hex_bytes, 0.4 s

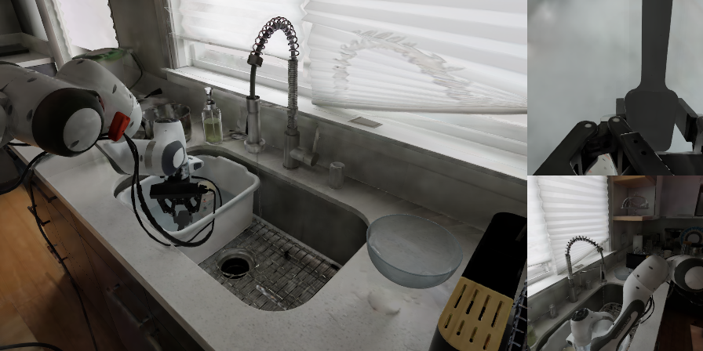R -276 706 883, 0 100 -3, -100 0 -4, 44. Camera 549, -1 52 85, 100 2 0

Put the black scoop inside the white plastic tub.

7F58028A08007F47F6F42
